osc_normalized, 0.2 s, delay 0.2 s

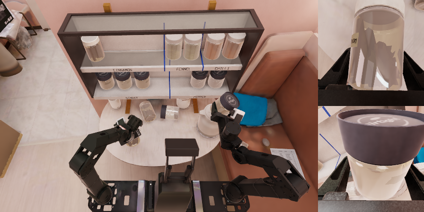R 319 -262 574, 99 -10 -6, -12 -89 -43, 84. L 263 189 389, 40 1 -92, 43 -89 17, 80. Camera -173 23 1320, 57 1 -82, -1 -100 -3

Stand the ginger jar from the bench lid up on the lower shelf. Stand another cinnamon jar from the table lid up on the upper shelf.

[0.044, 0.151, -0.012, -0.075, -0.013, 0.086, 0.14, 0.040, 0.107, -0.028, 0.143, -0.157, -0.072, 0.20]
